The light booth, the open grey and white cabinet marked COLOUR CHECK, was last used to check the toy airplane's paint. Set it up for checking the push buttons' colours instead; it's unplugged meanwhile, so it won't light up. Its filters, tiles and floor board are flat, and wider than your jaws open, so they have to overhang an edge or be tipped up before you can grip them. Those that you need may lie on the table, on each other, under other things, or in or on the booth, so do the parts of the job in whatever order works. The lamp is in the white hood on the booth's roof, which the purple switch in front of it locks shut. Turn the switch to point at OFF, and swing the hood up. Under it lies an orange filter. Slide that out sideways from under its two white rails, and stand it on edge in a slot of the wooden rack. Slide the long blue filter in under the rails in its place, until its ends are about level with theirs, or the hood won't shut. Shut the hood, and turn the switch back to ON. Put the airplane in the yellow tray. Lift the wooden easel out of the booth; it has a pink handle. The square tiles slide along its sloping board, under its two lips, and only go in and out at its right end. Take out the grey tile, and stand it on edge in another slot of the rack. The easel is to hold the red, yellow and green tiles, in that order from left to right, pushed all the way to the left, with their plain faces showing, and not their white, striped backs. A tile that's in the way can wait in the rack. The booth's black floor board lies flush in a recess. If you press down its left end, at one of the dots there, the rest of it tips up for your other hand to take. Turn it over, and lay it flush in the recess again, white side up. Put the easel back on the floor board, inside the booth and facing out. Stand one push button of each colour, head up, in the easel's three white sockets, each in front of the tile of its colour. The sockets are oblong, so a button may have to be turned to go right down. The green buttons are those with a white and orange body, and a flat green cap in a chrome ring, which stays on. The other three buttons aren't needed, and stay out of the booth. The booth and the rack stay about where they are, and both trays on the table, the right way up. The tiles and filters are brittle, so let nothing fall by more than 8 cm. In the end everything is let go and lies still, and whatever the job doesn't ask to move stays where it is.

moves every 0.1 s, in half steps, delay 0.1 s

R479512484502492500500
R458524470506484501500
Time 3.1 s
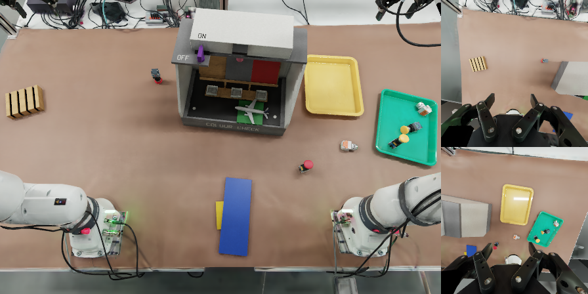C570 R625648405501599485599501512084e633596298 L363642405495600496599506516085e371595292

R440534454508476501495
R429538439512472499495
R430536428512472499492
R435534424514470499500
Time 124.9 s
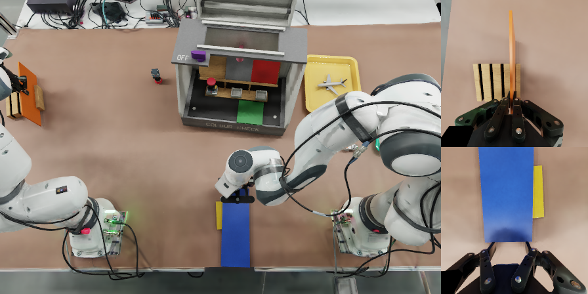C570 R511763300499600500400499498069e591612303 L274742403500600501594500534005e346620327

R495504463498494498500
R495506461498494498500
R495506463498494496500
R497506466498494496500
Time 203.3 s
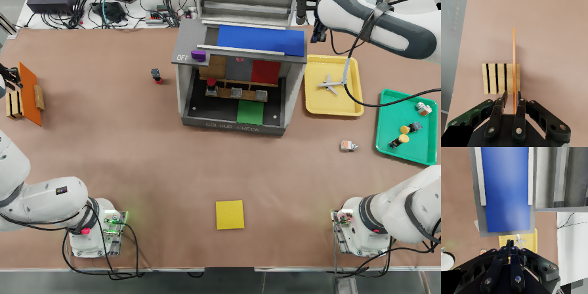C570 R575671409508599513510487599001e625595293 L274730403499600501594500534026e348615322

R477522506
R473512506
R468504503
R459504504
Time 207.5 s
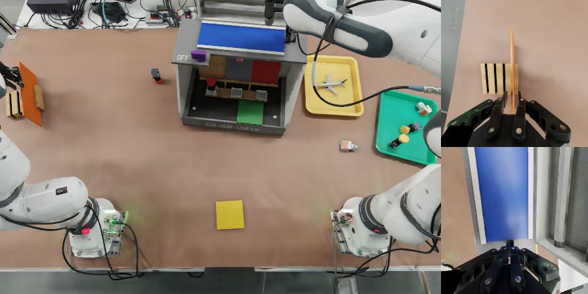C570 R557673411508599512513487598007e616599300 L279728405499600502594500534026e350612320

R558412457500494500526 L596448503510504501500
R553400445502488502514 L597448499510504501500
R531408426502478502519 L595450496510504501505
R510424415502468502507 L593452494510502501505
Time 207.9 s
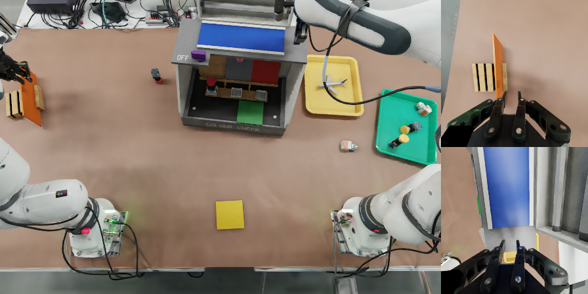C570 R563663405507599510509489599031e621597295 L293721407499600506595499532028e356606314

R486446406502462500510 L593452496510502501506
R469462403502458500500 L593452498510502501500
R465478402502456498507 L591452498510504501500
R466486407502456498500 L590452500510504501500
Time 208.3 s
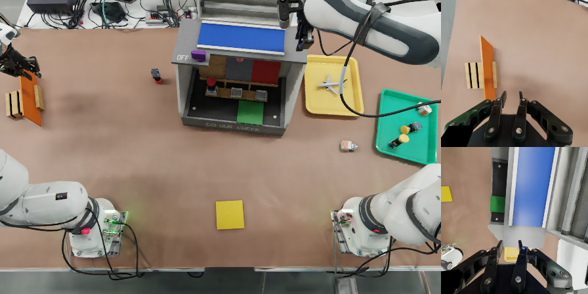C570 R557661391506599509491491599040e625594289 L307715408498599510595499530031e360601306

R468494411502456498506 L588454500510504501500
R469498415504456500500 L588454500510502501500
R469504419504456502506 L586452500510502501500
R467508421506458503500 L586452502510502501500
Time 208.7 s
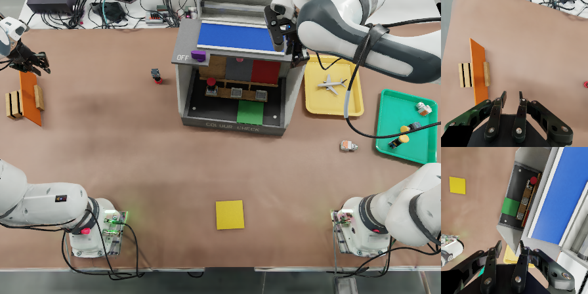C570 R551665378506600508472494596046e627593284 L320709409498599514596498529031e363597299

R467514421506458505506 L586452502510504501505
R465516423504458504500 L586452502510504501505
R465518423504460504506 L586452502510504501507
R465518425503460506500 L586452502512502501500
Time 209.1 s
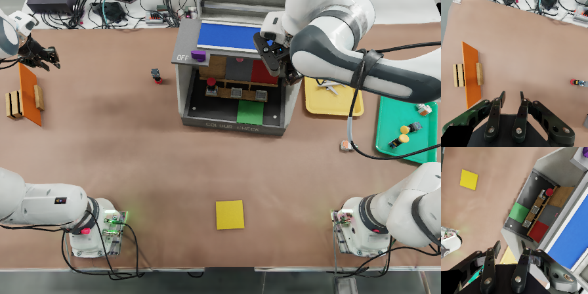C570 R545671368505600507456496590050e629593281 L331704410498598517596497527037e365595293

R464520427503460506506 L584452503512502501500
R464520427503460506500 L584452503512502501500
R464520427503460506506 L584452503512502501500
R464520429503462506500 L584452503510504501500
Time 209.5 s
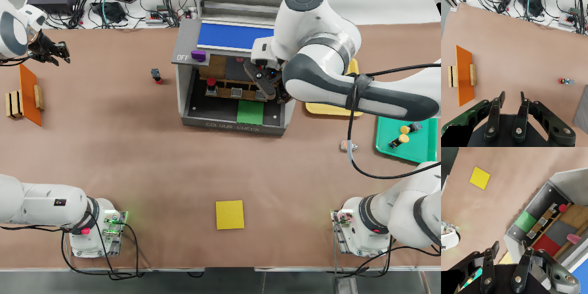C570 R538680356504600505440498580058e629593279 L346697412498597523597496525038e367594286

R462522428503462506506 L584454503510504501500
R462522430503462506500 L582454503510504501500
R462522430503460506505 L582454505512502501505
R462522432503460506500 L582452505512502501505
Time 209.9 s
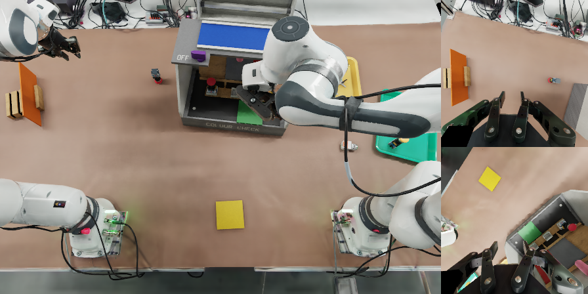C570 R533687344504600504427500568063e629593278 L360691413498596527597495523041e369593281

R462524434503462506500 L582452505512502501506
R460526434503462506500 L582452505512502501500
R458530436503462506500 L582454507512502501500
R455534438501462506500 L582454507512504501500
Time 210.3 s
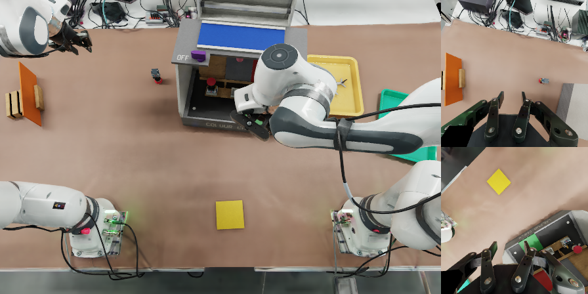C570 R529694335503600504418500557065e628593277 L371685414498595532598495521044e370592278

R453538440501462506505 L582456507512504501500
R449540441501462506505 L582454507512504501500
R449544443502464504505 L581454509512502501505
R447544443500464504500 L581452511512502501505
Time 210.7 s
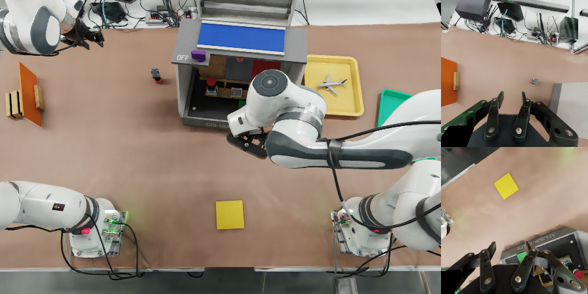C570 R524702325502600503410501543070e625593277 L385680415498593537598494519045e371592276

R447546445500464504500 L581450513512502501507
R446548447499464506500 L581450515512502501500
R448550447499466506500 L583448519512502501500
R448552447499466506500 L583448519512504501500
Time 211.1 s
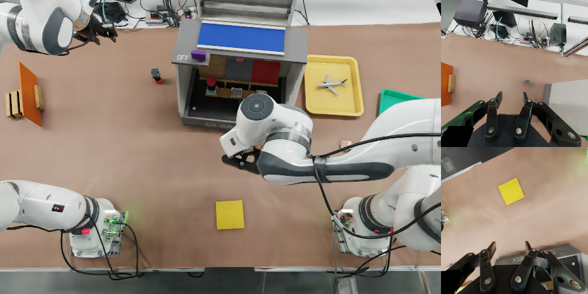C570 R518714314503600501404502527070e619594279 L399674416499591542598494516051e372592275

R450554449499466506500 L582448521512504501500
R450556451499468506500 L582450521512504501500
R450558453499468506500 L584452524510502501505
R452560456499470506500 L586452526510502501505
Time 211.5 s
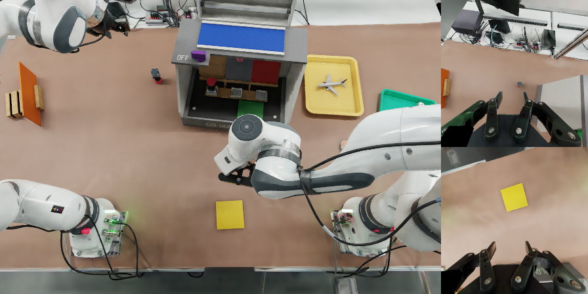C570 R514723307503600500401503516070e612596281 L411668417499588547599494514052e374592274

R452562456499468506500 L588454530510502501506
R452562458501468506500 L588458532510504501500
R451562460501470506500 L588462532510504501500
R451564464503470506500 L589464534510504501500
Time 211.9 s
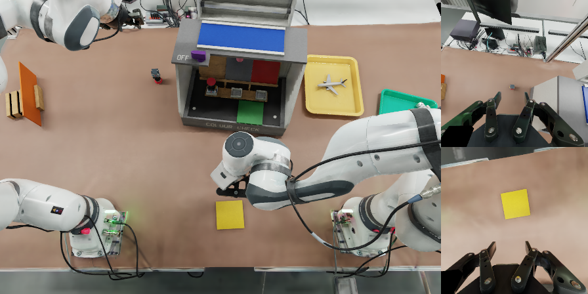C570 R511736299503600498400503505070e604599283 L424661418500585552599494511058e375592275

R456566474503476506500 L589462534510502501500
R459570482503480506500 L591462536510502501500
R463564493503484506500 L593462536510502501505
R464558497503488506500 L593462536510504501505
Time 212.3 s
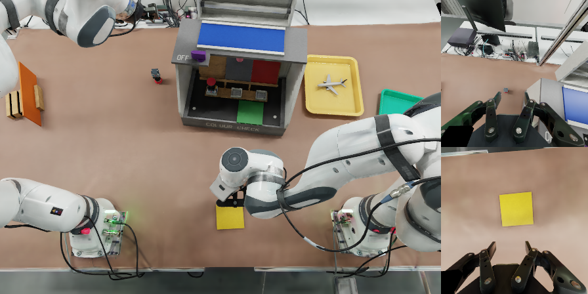C570 R510749294503600497400503498070e596603286 L437656420500581558599494508058e378593279

R464532501503492506500 L591462534510504501507
R461508505505494507500 L591462534508502501500
R461488509505494507500 L589462534508502501500
R461478509505494509500 L591464534510502501500
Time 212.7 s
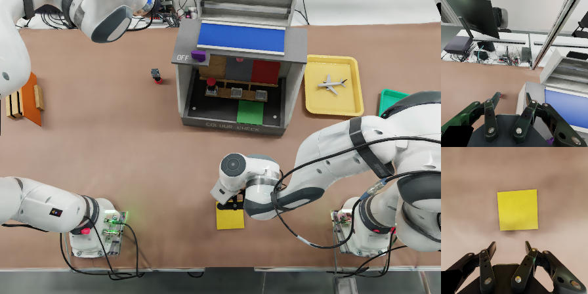C570 R510756294504600497400504496070e591607288 L452650422502577564600494504065e381594284

R465476509505494509500 L591464536510502503500
R467478507505494507500 L591466534510502503500
R473480506505496507500 L593466536510502501500
R484486501 L593464536510502501500
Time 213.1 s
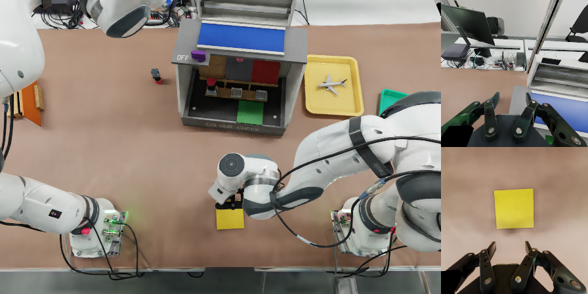C570 R506753295501600499400501494070e591607288 L465645424503572569600495501065e384595289

R494492497 L593466538512502501500
R500496496 L593466538512502501500
R504496498 L593468538512502501500
R504496500 L593468538512502501500
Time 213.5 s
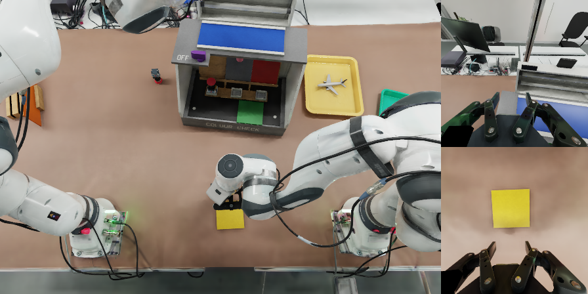C570 R505753294501600500400500494070e591607288 L477640426505568573600495498065e388597294

R504496502 L595468539512502501500
R504496502 L595470539512502501500
R504496502 L595470541512502501500
R504498502 L595472541514502501500
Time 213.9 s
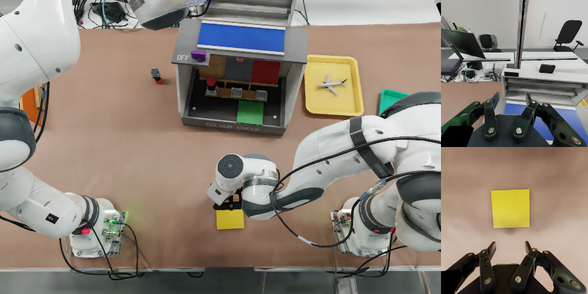C570 R505753294500600500400500494070e591607288 L492635429507561579600497494065e395602301

R506498503 L595472543514502501500
R506498501 L595474543516502501500
R506500501 L595474543516502499500
R506500501 L588478544516502499500
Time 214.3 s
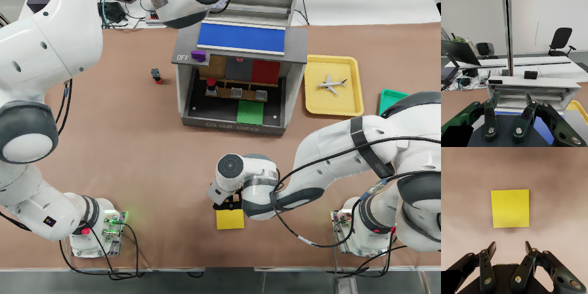C570 R505753295500600500400500494070e591607288 L507630431510554584599499489065e403607307

R506500501 L565484540512500499500
L550494547510498501500
L540498552508498501500
L533500553508498501500
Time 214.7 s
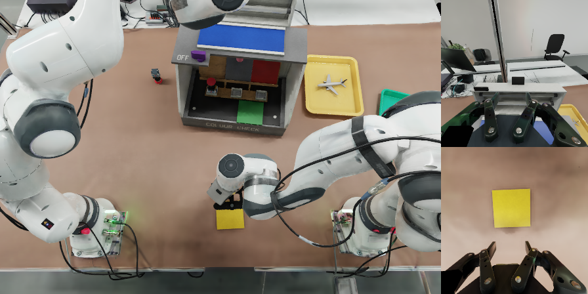C570 R506753295501600500400501494070e591607288 L515629434511550586599499487065e408612311

L528504549506498501500
L518508546
L510508543
L504508541
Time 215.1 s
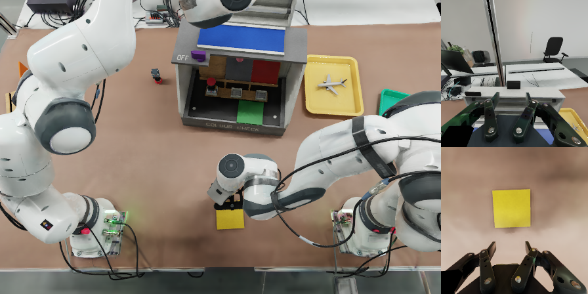C570 R506752295500600500400500494070e592606288 L518630438512548587599498487065e412617314

L501508538
L501508536
L501510536
L499508532
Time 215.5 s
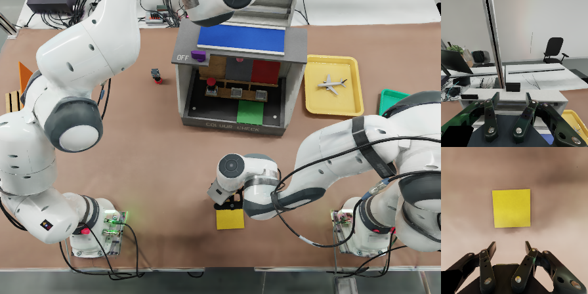C570 R506752295500600500400500494070e592606288 L519631441512548587599498488065e414620316

L500508526
L498506522
L496504518
L497502516
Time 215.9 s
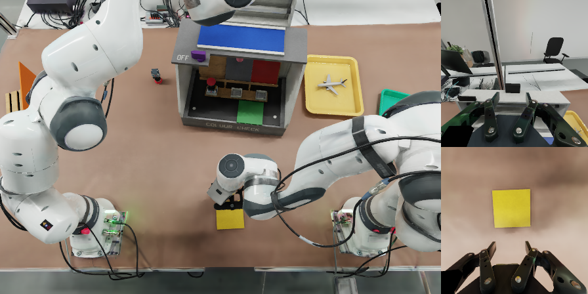C570 R506752295500600500400500494070e592606288 L519632442512548587599498488065e415622317

L497502516
L497504514
L497504510
L499504506
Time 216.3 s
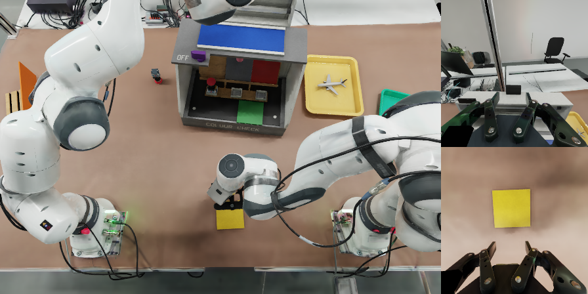C570 R506752295500600500400500494070e592606288 L519632444511547588599500488065e416623318

hold
hold
hold
hold
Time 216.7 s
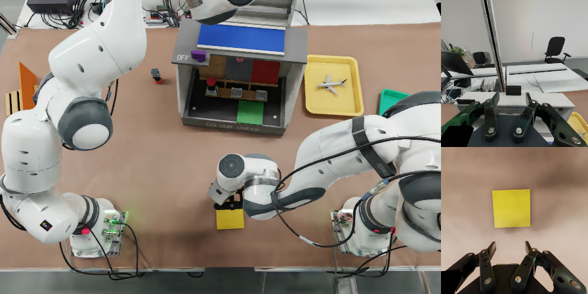C570 R506752295500600500400500494070e592606288 L519632445510547588599500488065e417624318

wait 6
L499510506
L503520514
L504526526
L507530535
L509522533
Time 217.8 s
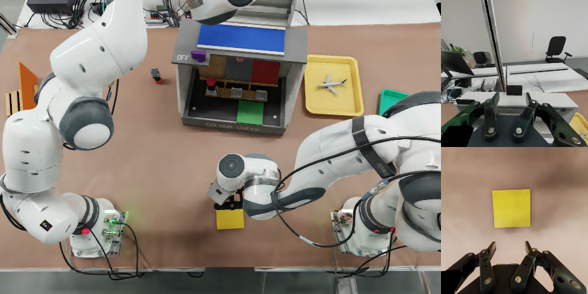C570 R506752295500600500400500494070e592606288 L518635447509548587599501489065e418626319

L511518533
L511512529
L512510527
L512506519
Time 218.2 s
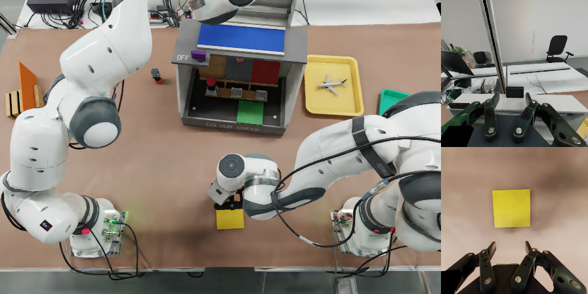C570 R506752295500600500400500494070e592606288 L518637451509547588599501489065e419630321

L513508517
L513508517
L513510517
L512512519
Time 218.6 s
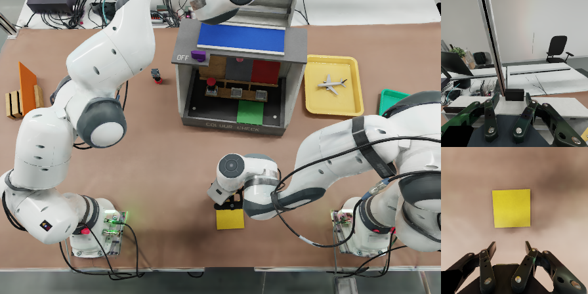C570 R506752295500600500400500494070e592606288 L519637453509547588599501489065e421634323

L511510515
L509508509
L508506505
L506504503
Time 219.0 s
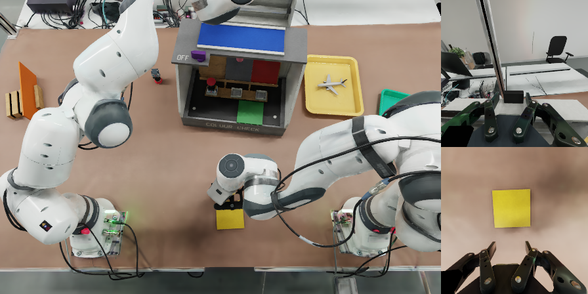C570 R506752295500600500400500494070e592606288 L520638454510547588599501489065e422637324

L504504502
L504504502
L504506502
L504504502
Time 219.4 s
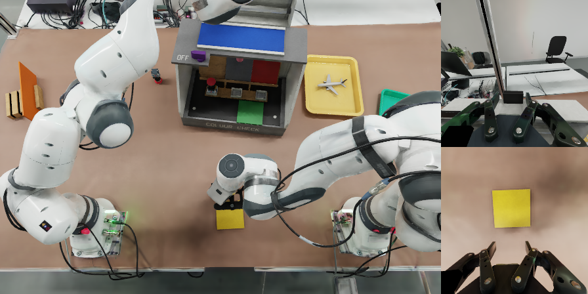C570 R506752295500600500400500494070e592606288 L520638454510547588599500488065e423638324

L502504500
hold
Le504504500
Le502504500
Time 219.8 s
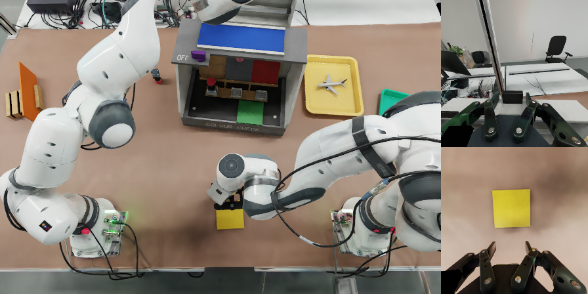C570 R506752295500600500400500494070e592606288 L520639454511548587599499488065e423639324

Le502504500
L496498504e502504500
L493496505e502504500
L493496505
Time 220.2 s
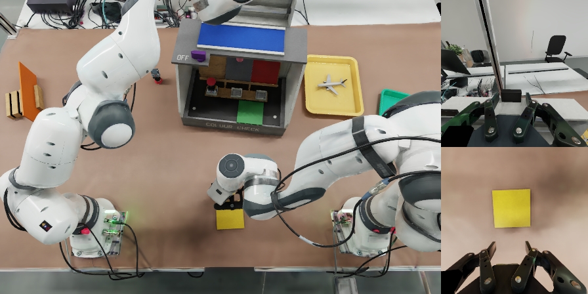C570 R506752295500600500400500494070e592606288 L520639454511548587599499488065e423639324

L496496504
L498496502502500502460e504504500
L500496502502500502460e504504498
L500496500502500502460
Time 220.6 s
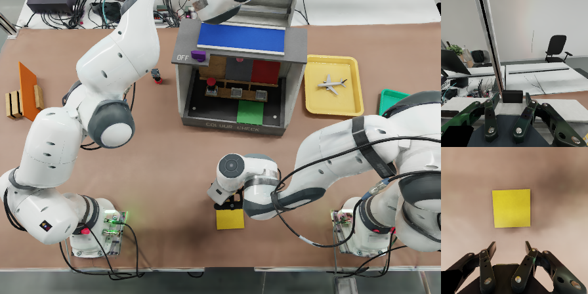C570 R506752295500600500400500494070e592606288 L520639454510548587599500488050e423639324

L502498500502500500460
L502498500502500500460
L502498500502500500460
hold
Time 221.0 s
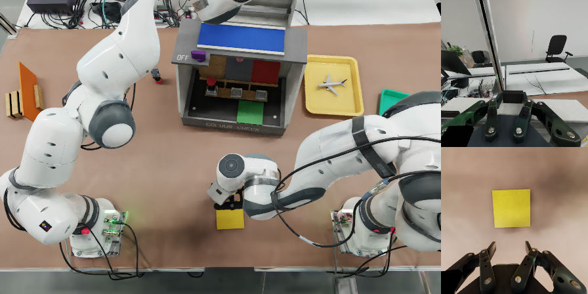C570 R506752295500600500400500494070e592606288 L520639454510548587599500489050e423639324

hold
hold
hold
hold
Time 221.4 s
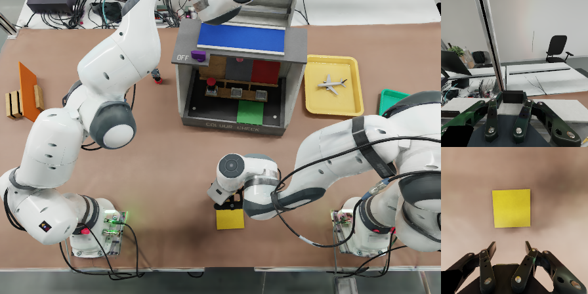C570 R506753295500600500400500494070e591606288 L520639454510548587599500489050e423637323

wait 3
L498486474498500500490
L494474449
L491468423494500499490
L489462399492500501490
L486466382490500501490
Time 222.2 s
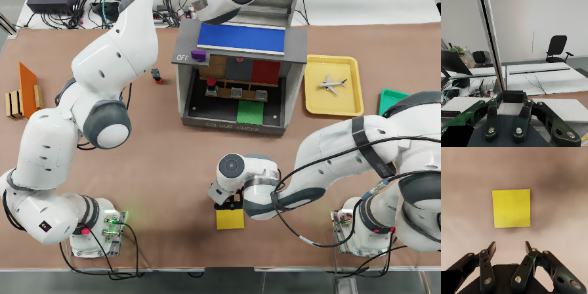C570 R506753295500600500400500494070e591606288 L519636449509549587599500489050e420630320

L485472372490500501490
L484484368490500501490
L484494364490500501490
L484506364488500501490
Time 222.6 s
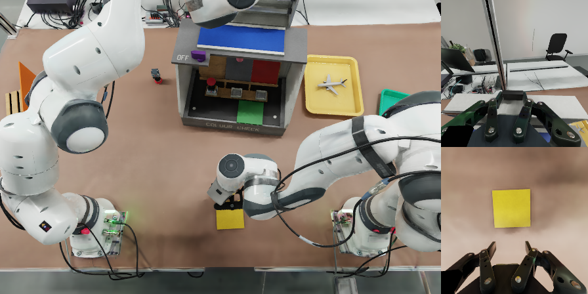C570 R506753295500600500400500494070e591606288 L518634437509551586599500489050e414618314

L484518364488500503490
L484530366488500503490
L486542368488500503490
L485554370486500503490
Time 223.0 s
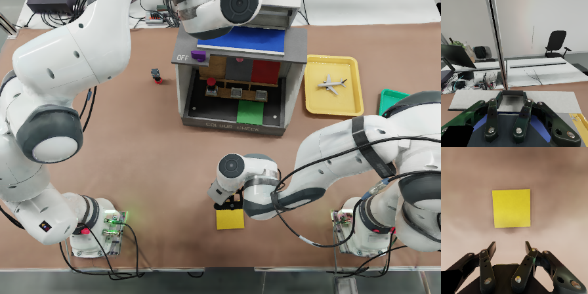C570 R506753295500600500400500494070e591606288 L516635424510553584599500489050e408609306

L485566372486500503490
L487578378486500503490
L486588384486498503490
L488600392486498503490
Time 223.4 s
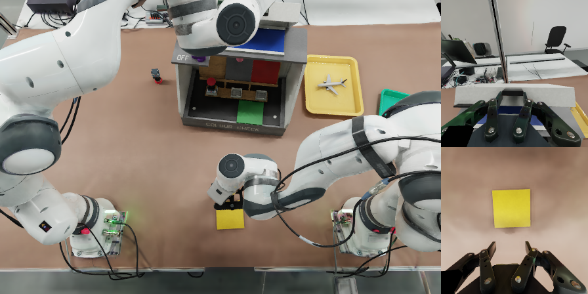C570 R506753295500600500400500494070e591606288 L515642410510557582599500488050e403604299

L489608401486498503490
L493592423488498501490
L494592435488498501490
L495590447488498501490
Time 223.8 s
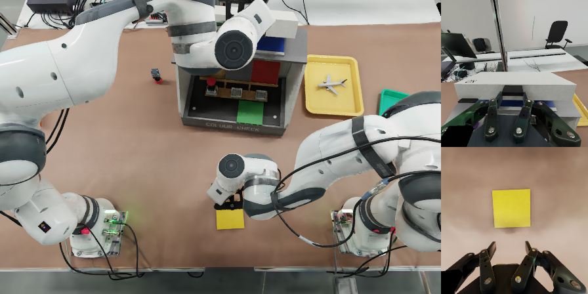C570 R506753295500600500400500494070e591606288 L514649402509559580599500488050e401601295

L496586453490498501490
L497582462490498501490
L497578468490498501490
L498570474492498499490
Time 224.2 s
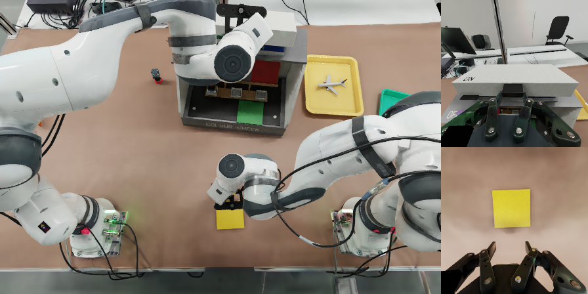C570 R506753295500600500400500494070e591606288 L513657397509562578599501488050e400601294

L500560480492498499490
L499554484494498499490
L499550488
L501550488
